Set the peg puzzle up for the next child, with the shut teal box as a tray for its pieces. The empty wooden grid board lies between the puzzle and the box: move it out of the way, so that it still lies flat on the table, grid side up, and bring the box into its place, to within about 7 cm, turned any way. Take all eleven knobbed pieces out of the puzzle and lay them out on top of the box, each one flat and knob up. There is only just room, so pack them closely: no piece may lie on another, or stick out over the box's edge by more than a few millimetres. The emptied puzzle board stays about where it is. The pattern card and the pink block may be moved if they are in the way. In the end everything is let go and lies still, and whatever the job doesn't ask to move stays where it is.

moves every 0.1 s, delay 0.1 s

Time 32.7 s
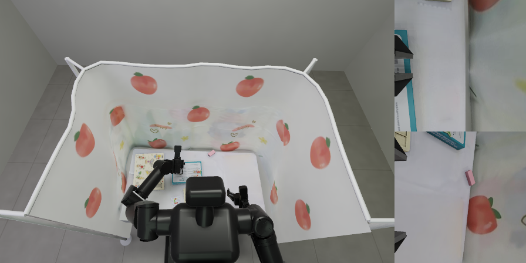C559 R567839343487559580599501515085e591773221 L471857397503588548600499496020e421790308

L467498515501495501500e495497500
L467499514500495501500e496498500
L469502513500495500500
L468502514500495500500
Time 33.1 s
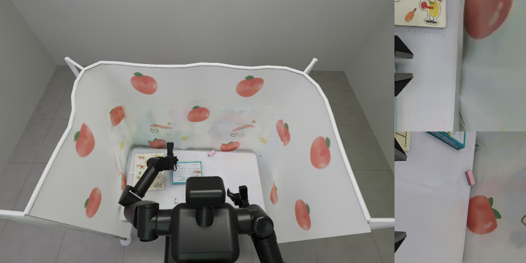C559 R567839343487559580599501515085e591773221 L458857402499588548600500502020e418789308

L467503514500495500500
L467504515501495500500
L468506514501495500500
L468507514500495500500
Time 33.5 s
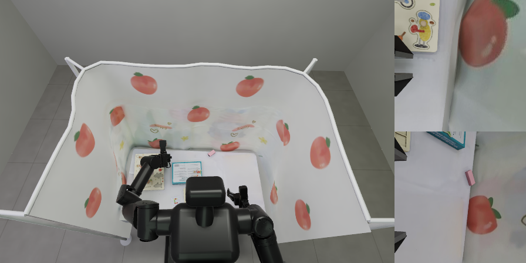C559 R567839343487559580599501515085e591773221 L445860408496588548600500509020e416786310

L480503509500497501500
L483503509500497501500
L483506509500497500500
L482507508501497500500
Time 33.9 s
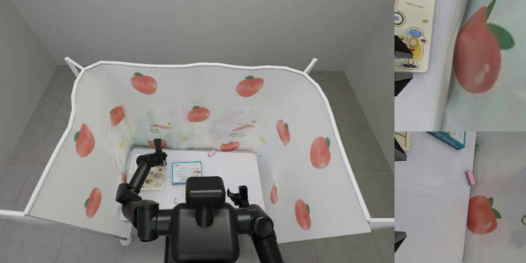C559 R567839343487559580599501515085e591773221 L437862411493588547599500514020e415785312

L491503505
L492503503500499500500
L491503505500498500500
L490504505
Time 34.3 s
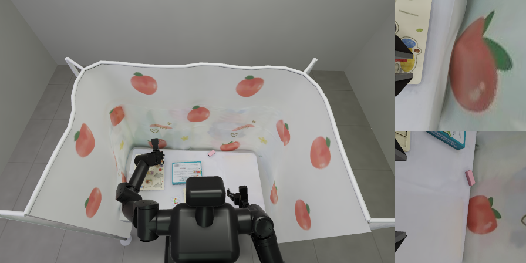C559 R567839343487559580599501515085e591773221 L432864413492588547599500516020e416784313

L494503504
L495502503
L495502503500499500500
L494502503
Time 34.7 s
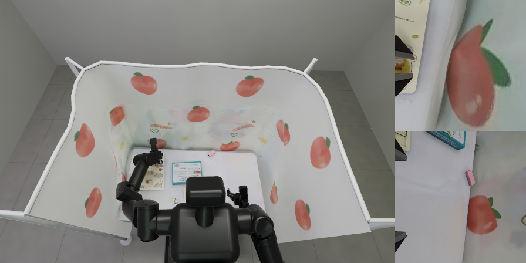C559 R567839343487559580599501515085e591773221 L430865414492588547599500517020e416783315

L495502503
L497501503
hold
hold
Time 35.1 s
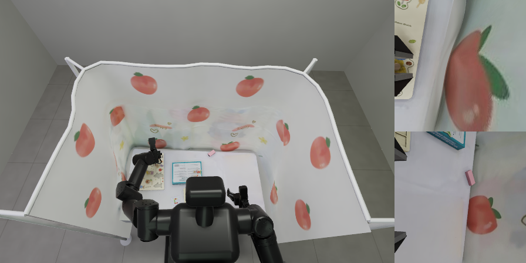C559 R567839343487559580599501515085e591773221 L428866415491588547598500518020e416783315

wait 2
L501503500
L500506500500499500500
L500508499
L501507500
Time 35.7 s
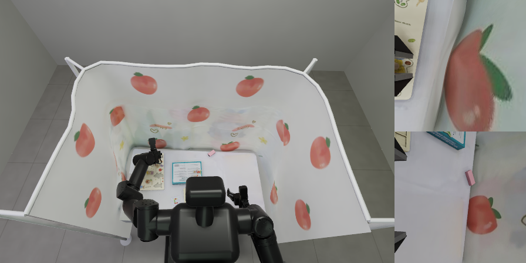C559 R567839343487559580599501515085e591773221 L428867415491588547598500518020e417783316

L501507500
L501506500
L500504500
hold
